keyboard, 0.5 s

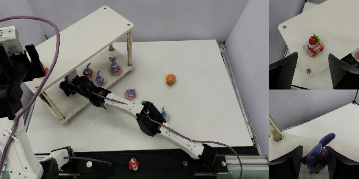R -359 840 540, -86 9 50, 50 1 86, 45. L -352 518 402, -21 43 88, 97 0 23, 64. Camera 952, 0 86 51, 100 0 0

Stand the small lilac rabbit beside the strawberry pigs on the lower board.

R> r1 x45
